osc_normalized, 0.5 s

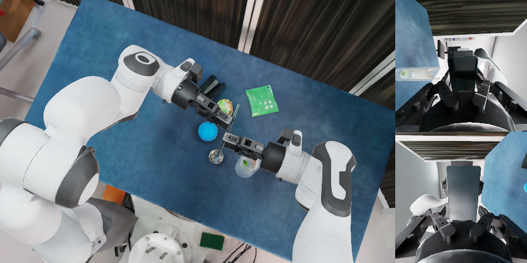R 426 -11 298, -19 98 -2, 1 -2 -100, 85. L 469 13 295, -5 -100 -1, 0 -1 100, 69. Camera 218 -64 1473, 16 11 -98, 53 -85 -1

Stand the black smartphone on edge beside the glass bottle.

[-0.002, -0.002, 0.004, 0.000, 0.000, 0.000, -1.00, 0.000, 0.002, 0.001, 0.000, 0.000, 0.000, 0.31]
